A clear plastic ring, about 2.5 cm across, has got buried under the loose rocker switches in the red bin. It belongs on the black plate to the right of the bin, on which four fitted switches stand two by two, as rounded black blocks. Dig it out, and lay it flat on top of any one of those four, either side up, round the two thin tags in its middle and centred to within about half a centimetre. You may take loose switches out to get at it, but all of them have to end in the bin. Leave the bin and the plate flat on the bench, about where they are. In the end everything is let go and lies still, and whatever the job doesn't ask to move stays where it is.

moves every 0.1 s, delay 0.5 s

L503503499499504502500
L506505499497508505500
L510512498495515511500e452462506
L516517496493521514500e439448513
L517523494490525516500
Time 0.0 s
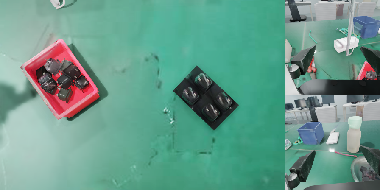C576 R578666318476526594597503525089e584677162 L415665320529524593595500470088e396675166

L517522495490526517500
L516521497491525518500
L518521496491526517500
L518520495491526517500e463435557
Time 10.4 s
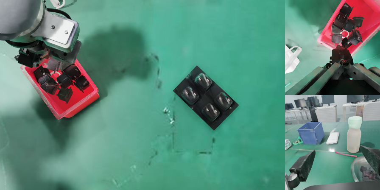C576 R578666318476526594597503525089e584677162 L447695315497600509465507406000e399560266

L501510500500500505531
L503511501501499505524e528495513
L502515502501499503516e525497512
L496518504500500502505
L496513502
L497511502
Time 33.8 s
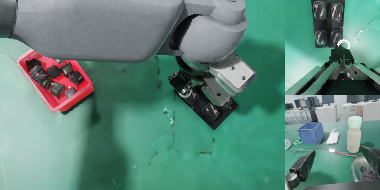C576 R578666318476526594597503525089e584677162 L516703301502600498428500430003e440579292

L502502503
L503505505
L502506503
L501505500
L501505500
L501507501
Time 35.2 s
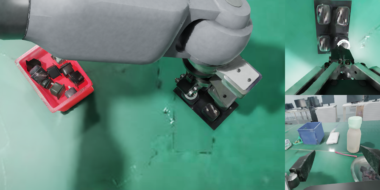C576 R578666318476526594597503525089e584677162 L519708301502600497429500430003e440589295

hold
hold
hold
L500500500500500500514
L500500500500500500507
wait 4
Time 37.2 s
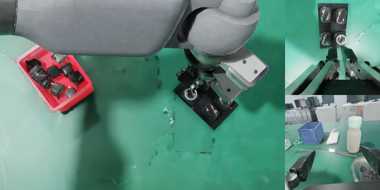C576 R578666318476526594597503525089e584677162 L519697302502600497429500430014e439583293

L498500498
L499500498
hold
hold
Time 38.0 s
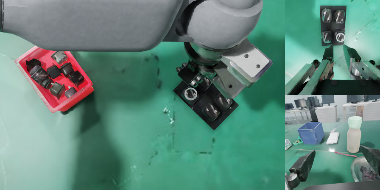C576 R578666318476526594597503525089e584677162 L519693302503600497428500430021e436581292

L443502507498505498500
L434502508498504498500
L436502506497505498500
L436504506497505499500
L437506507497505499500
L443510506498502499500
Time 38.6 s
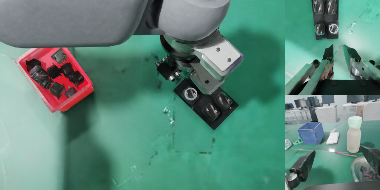C576 R578666318476526594597503525089e584677162 L508692304505600495426500433021e426580290

L449513507
L465512503
L477509502
L490504501
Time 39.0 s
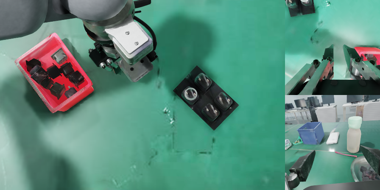C576 R578666318476526594597503525089e584677162 L481693308507599491421500439021e403581283

L496502500
hold
hold
hold
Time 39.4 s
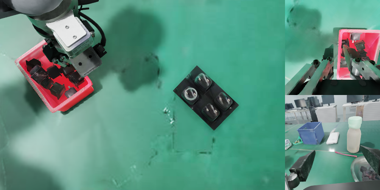C576 R578666318476526594597503525089e584677162 L463697310508599490420500439021e390583276

hold
L500504500
L501508500
L501515498
L501519498
L500515498
L500510499
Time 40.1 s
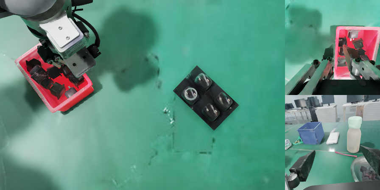C576 R578666318476526594597503525089e584677162 L462698311508599490420500439021e388584275

L501504501
L500502501
L500501501500500500479
L500501501500500500479
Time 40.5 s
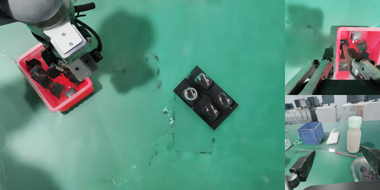C576 R578666318476526594597503525089e584677162 L462703310508599490420500440021e389586277

L500501501500500500487
hold
hold
hold
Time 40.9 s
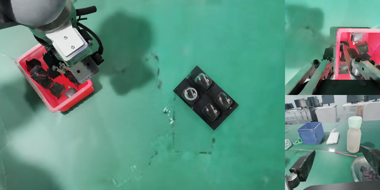C576 R578666318476526594597503525089e584677162 L462705310508599490420500440017e389586277

L501500500
L502500499
L504500496
L506500494
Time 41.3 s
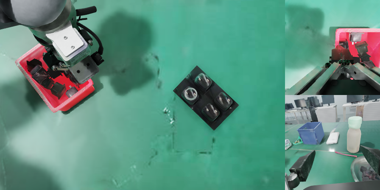C576 R578666318476526594597503525089e584677162 L462705310508599490420500440001e389586278

L508500492500502500500
L509500490
L509500489
L507500489
L506500490
L504500492
L503500493499501500522
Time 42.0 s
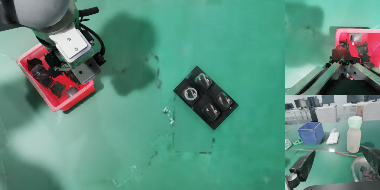C576 R578666318476526594597503525089e584677162 L463705310507599491420500440001e390586278

L503500493499501500522
L503500494499501499517
L500500499500500500505
hold
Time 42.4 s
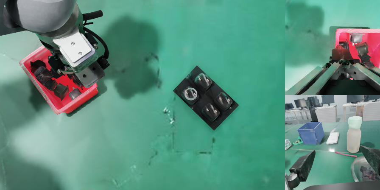C576 R578666318476526594597503525089e584677162 L464705308507599491420500440001e391586278

hold
hold
L500495500
L500490500
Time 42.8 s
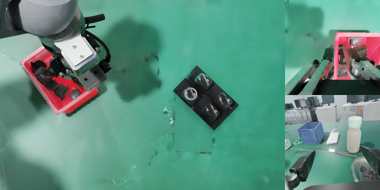C576 R578666318476526594597503525089e584677162 L465705307507599490419500441021e391586278

L501483501500500499509
L500478501500500499509
L500476502501500500527
L500477501501500500523
L500477501501500500535
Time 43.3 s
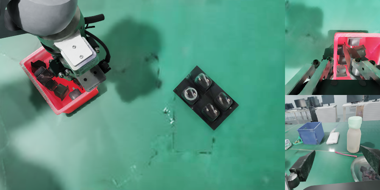C576 R578666318476526594597503525089e584677162 L465704306507599490419499441021e391585278

L500477502500500500525
L501486502500500500516
L500495503501500499505
L499499502
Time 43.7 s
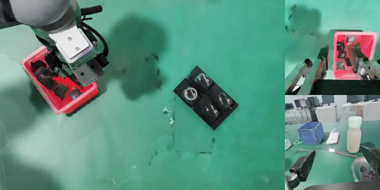C576 R578666318476526594597503525089e584677162 L465696306507599490419500441040e390582276

hold
hold
hold
hold
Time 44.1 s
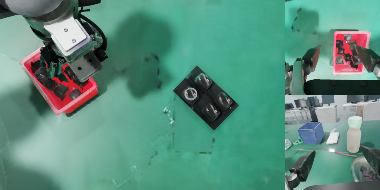C576 R578666318476526594597503525089e584677162 L465689306507599490419499441069e389579273

hold
hold
hold
hold
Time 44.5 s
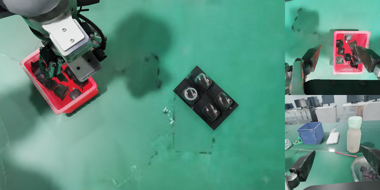C576 R578666318476526594597503525089e584677162 L465689306507599490419500441070e389579273

hold
hold
hold
hold
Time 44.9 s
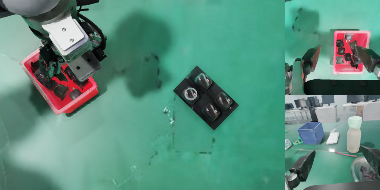C576 R578666318476526594597503525089e584677162 L465689306508599490419500441070e389579273

hold
hold
hold
hold
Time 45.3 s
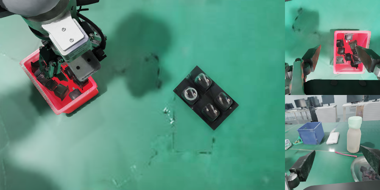C576 R578666318476526594597503525089e584677162 L465689307508599490419500441070e388579273

done
